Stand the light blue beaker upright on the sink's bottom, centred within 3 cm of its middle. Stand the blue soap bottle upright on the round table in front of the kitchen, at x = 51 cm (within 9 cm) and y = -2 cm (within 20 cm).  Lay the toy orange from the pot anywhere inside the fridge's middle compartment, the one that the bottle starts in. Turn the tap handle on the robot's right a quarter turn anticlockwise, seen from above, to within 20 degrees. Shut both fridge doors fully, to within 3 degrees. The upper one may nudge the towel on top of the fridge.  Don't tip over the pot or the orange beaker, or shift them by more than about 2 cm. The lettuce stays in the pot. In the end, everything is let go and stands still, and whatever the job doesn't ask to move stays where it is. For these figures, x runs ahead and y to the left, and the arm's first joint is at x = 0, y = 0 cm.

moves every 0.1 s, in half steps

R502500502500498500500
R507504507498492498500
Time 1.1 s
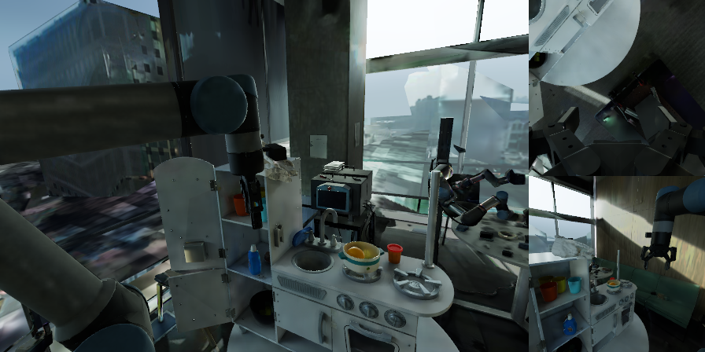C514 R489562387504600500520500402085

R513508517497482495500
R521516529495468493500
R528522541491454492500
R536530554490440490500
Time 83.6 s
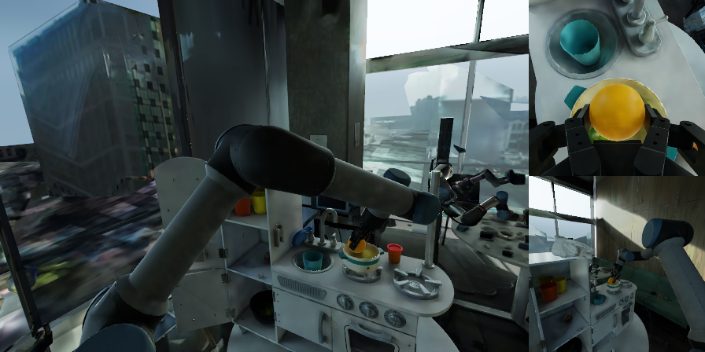C514 R574621459473590533579501561056

R506390481
R504432489
R503460495
R502474498
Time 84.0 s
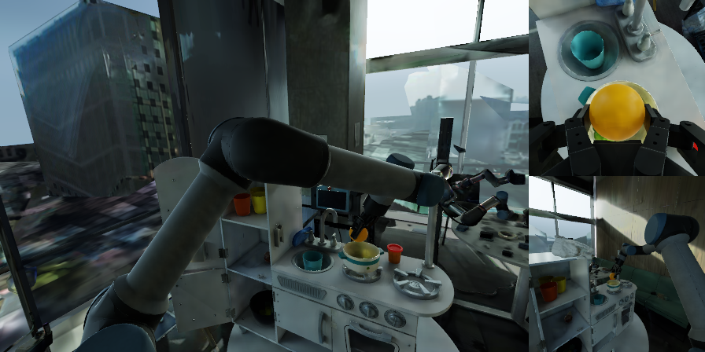C514 R575611457473590533579501561056

R502484500
R502492500
hold
hold
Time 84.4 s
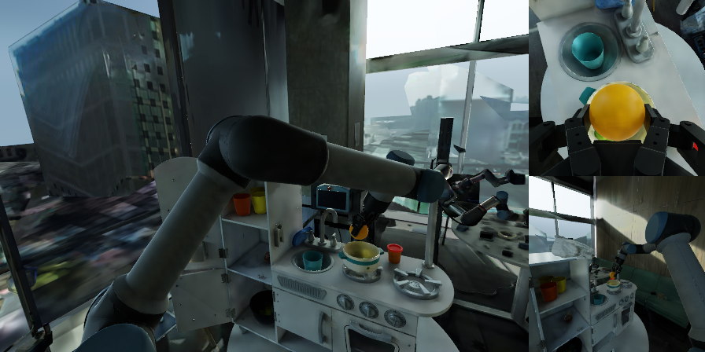C514 R575609457474591534579500561056

R500504502
R500506502
R500506500
R498506500
R498506500
R498506500
R498506500
R498506500
R498504500
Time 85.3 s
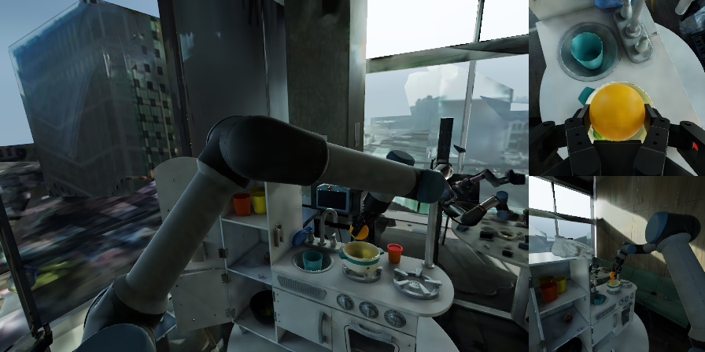C514 R575609457474590534579500561056

hold
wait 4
R496500501500498498490
R486498507504490493490
R468498516508480483490
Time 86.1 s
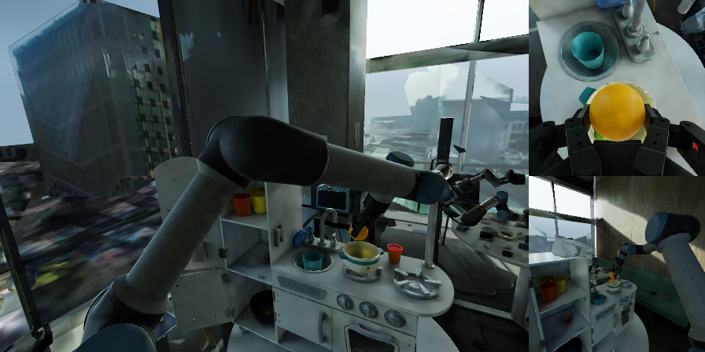C514 R575610457474590534579500561056

R446494524512466472490
R422490533514450460490
R396486538518436451490
R370482539520424441490
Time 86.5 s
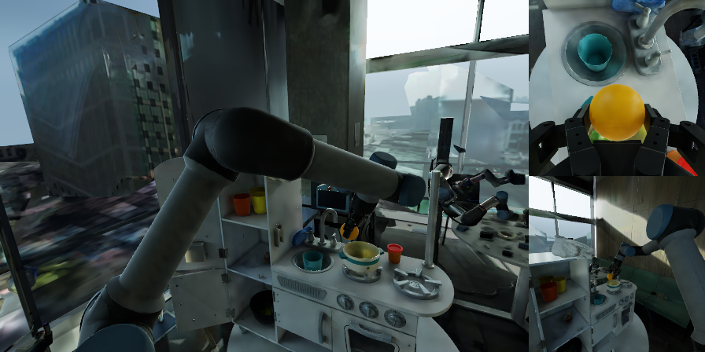C514 R566610460480592535565486574056

R345480538522412431490
R324476531524404423490
R306474522523398417490
R288472508522394413490
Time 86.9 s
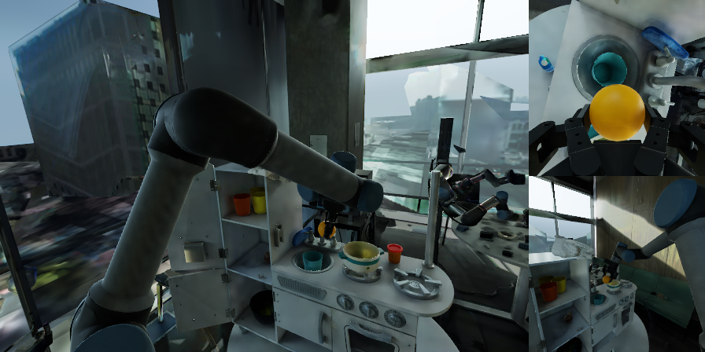C514 R546609464494592538525464590056

R277468493521392408490
R268466477519392406490
R265464462517394406490
R266464446517398406490
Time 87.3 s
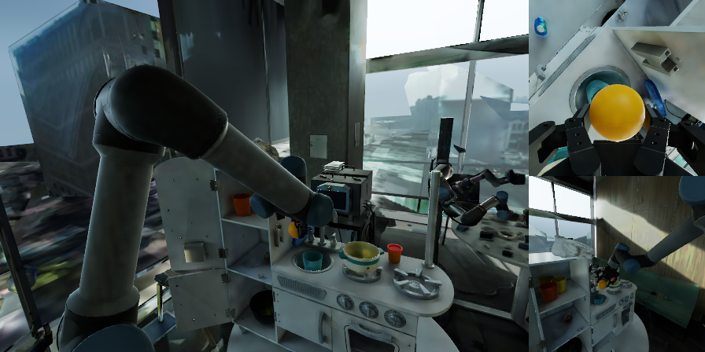C514 R519606463509588547469458585056

R273464431515404407490
R285464421514412413490
R303466415511420418490
R325468415509432426490
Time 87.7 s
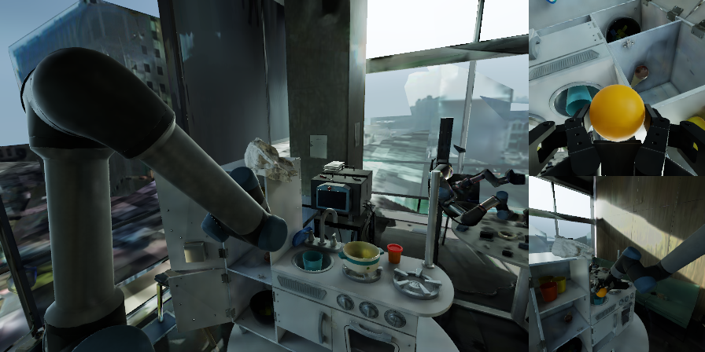C514 R493603454520580557428473563056

R351472421509442435490
R379476432507454446490
R413480447506468460490
R444484466505480475490
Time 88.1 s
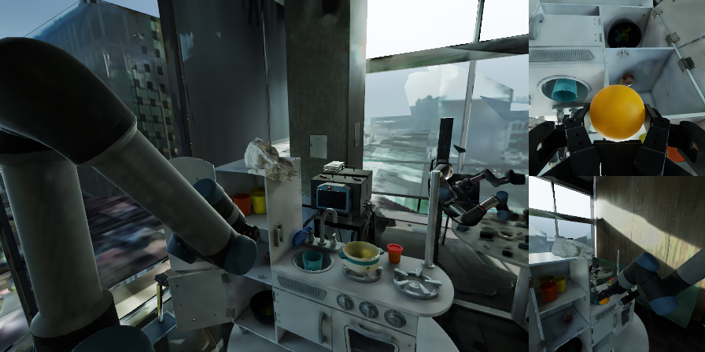C514 R477601446525573564412490546056

R469488481503488484490
R484490491502494492490
R493492496501496496490
R498494500
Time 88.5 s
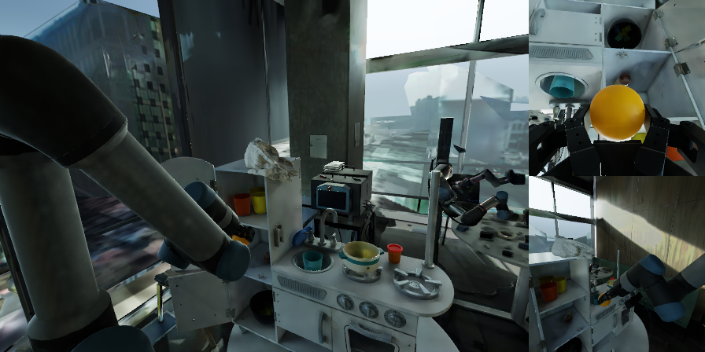C514 R474600444526571565410493543056

R500494500
R500494500
R500496500
hold
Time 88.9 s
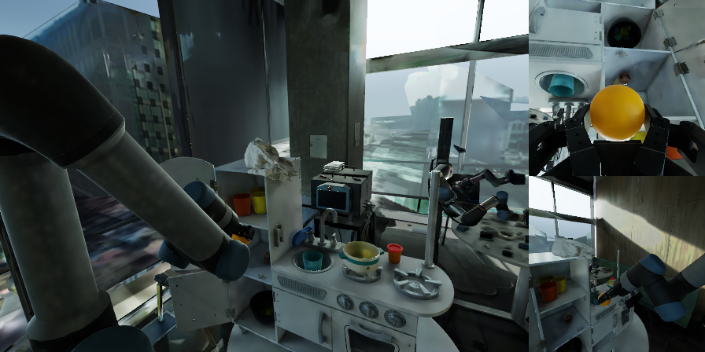C514 R474599444526571565410494542056

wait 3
R503504507
R509508524
R516520550500502498490
R524534584
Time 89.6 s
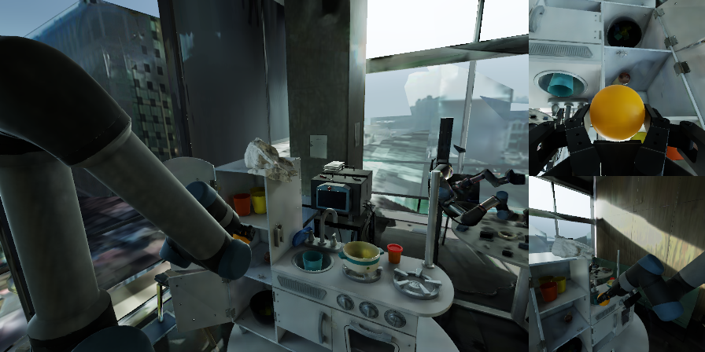C514 R475600446526571565410494542056

R529554618501500494490
R527578648501500494490
R522606672502500492490
R509636684502500492490
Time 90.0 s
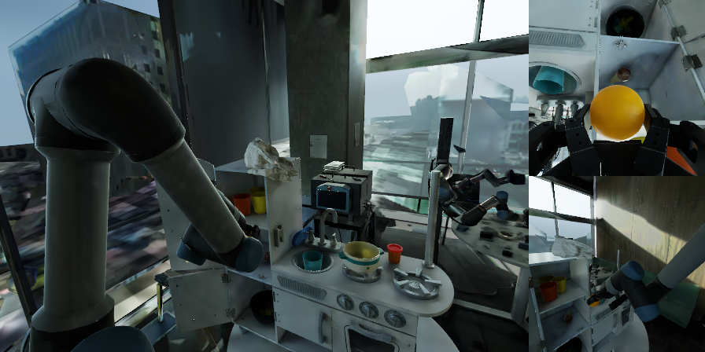C514 R478607459527571565410495543056

R495662687502502492490
R477684681502502492490
R474648636501502494490
R463656621503500495490
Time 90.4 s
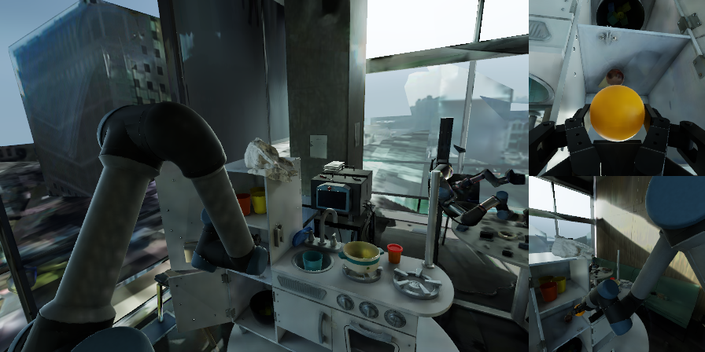C514 R478625481530569566410498543056

R456658603503500495490
R451660592503500495490
R451648578
R458620557
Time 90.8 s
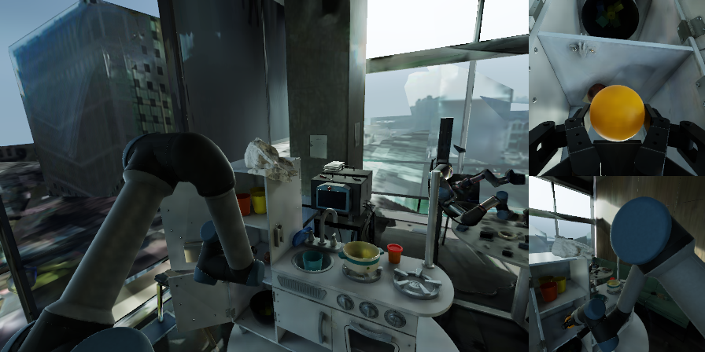C514 R472645494532568566410500543056

R470582537
R481550521
R489526512
R493514507
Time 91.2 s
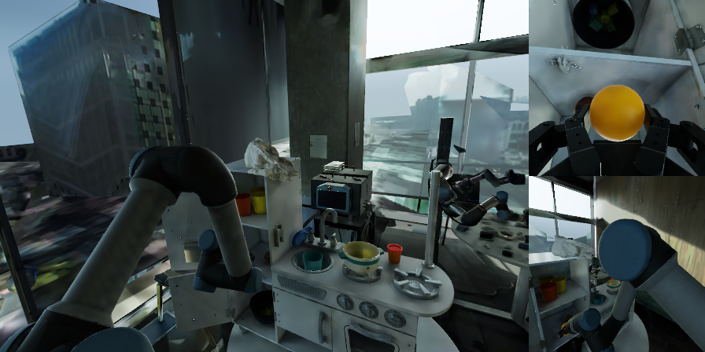C514 R470653497532568566410500543056

R495506503
hold
hold
R500496498
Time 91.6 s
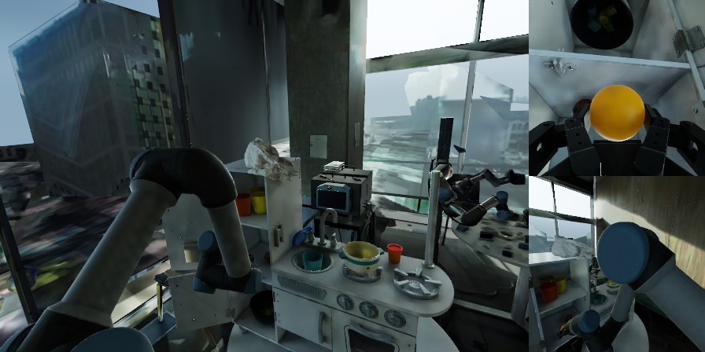C514 R469654498532567567410500543056

R502496498
R502496498
R502496498
R502496498
R502496498
R509504508
R513510517
R517516526
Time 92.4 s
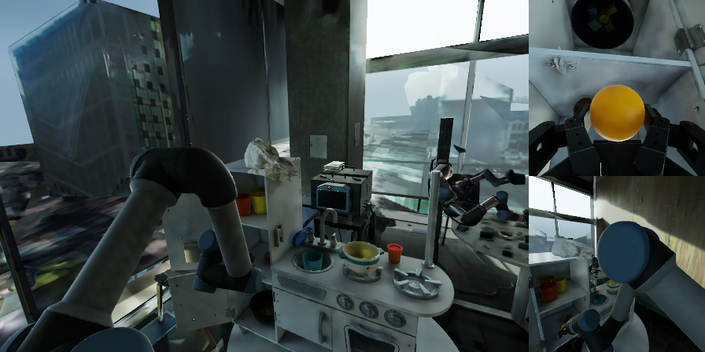C514 R470653498532567567410500543056

R517518526
R517522528
R517524526
R517524526
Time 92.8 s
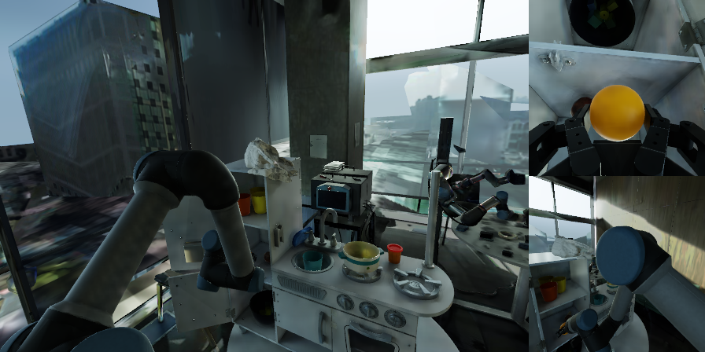C514 R472655501532567567410500543056

R517524526
R516522524
R514522521
R512520519
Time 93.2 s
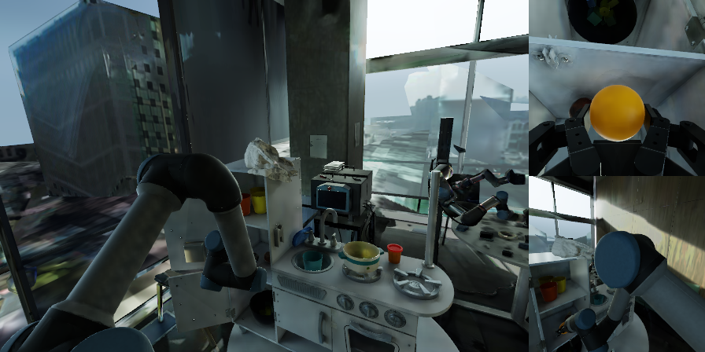C514 R474657504532567567410500543056

R512520519
R511518517
R509516514
R508516512
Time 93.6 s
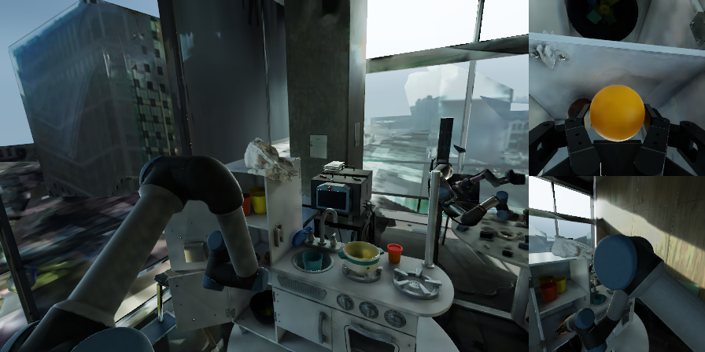C514 R475658506532567567410500543056

R508516512
R508514512
R506514509
R506514509
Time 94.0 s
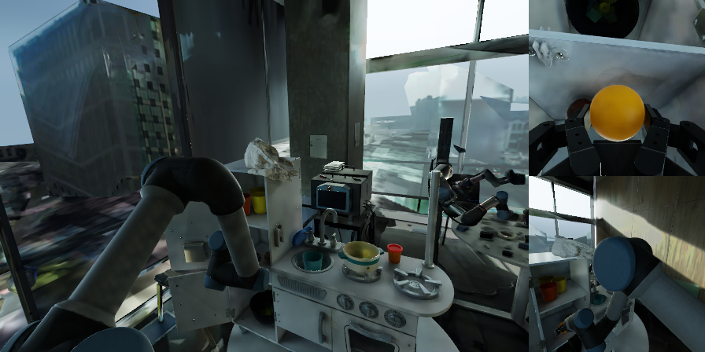C514 R476659507532567567410500543056

R505514507
R505514507
R505512507
R505512507
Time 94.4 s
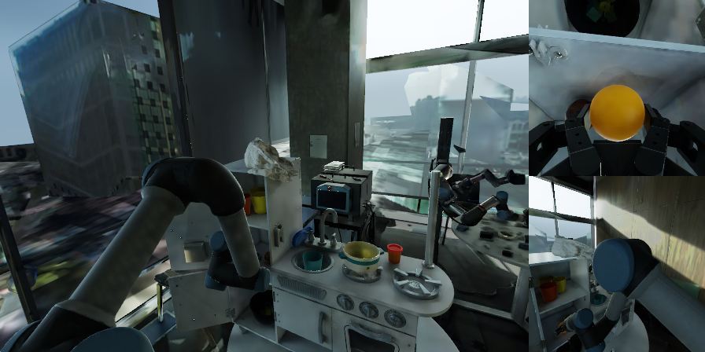C514 R476660508532567567410500543056

R505512507
R505512507
R505512507
R505512507
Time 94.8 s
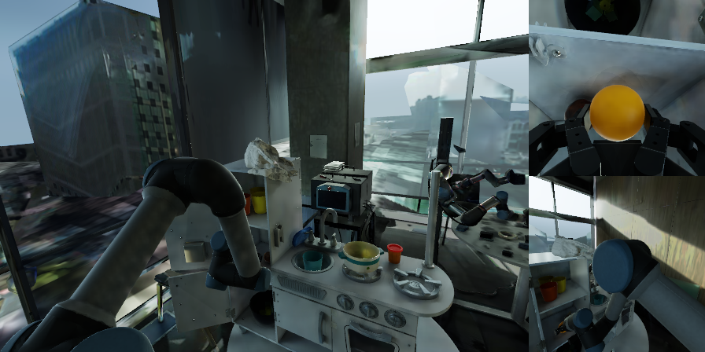C514 R477660509532567567410500543056

R505512507
R505512507
R503512505
R501512504
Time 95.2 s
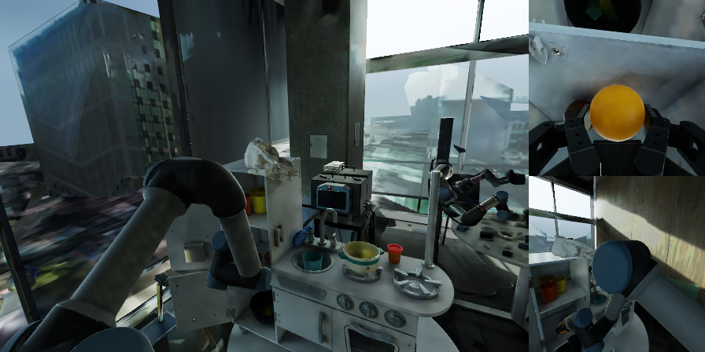C514 R477660510532567567410500543056

R502510502
R502510502
R500508502
R500508500
R500508500
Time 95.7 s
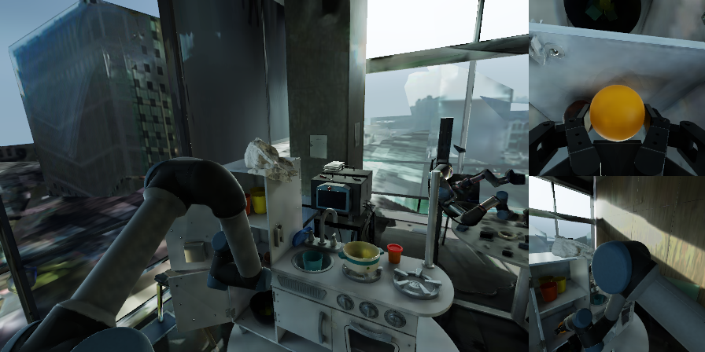C514 R478661510532567567410500543056

R500506500
hold
hold
hold
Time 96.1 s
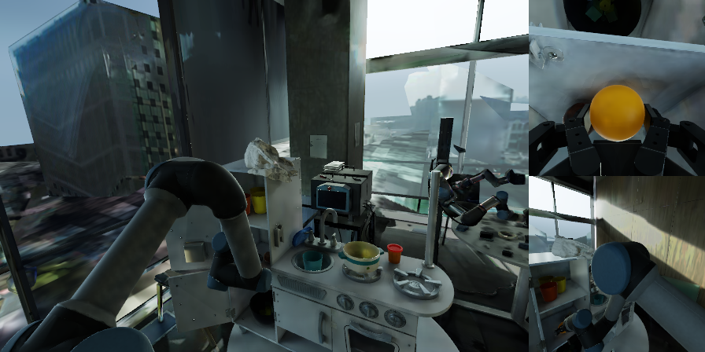C514 R478662510532568566410500543056

hold
hold
R500498500502500500517
R500498500502500500517
R500498500502500500517
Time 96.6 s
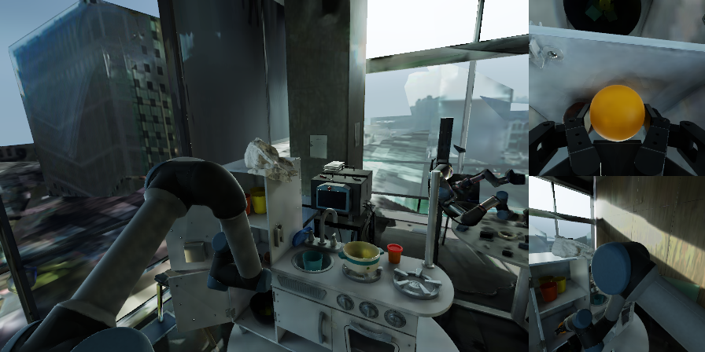C514 R478662510532567567410500543056

R500500500500500500517
R500502498500500500517
R500502498500500500505
hold
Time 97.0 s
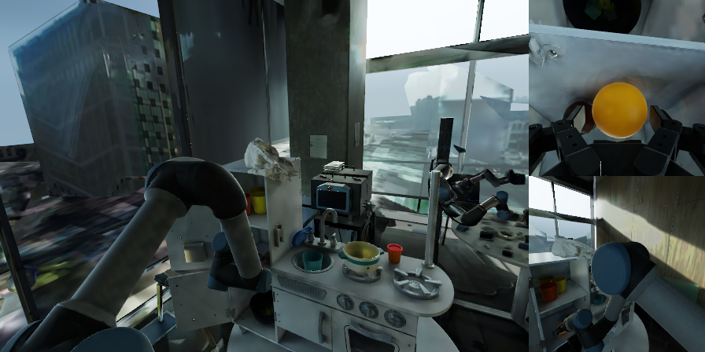C514 R478662510532567567410500543073

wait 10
R492492488
R475474452
R452446404
R432418355
R414398319
